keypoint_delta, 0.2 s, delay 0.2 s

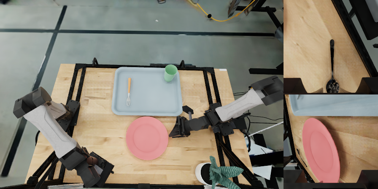R 192 860 149, -76 65 0, 65 76 -1, 33. L -218 844 17, 22 97 -11, -48 1 -88, 32. Camera 927, 2 90 43, 100 -2 0

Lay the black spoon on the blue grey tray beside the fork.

R490517501500501499494495498 L512546492502499496501500497
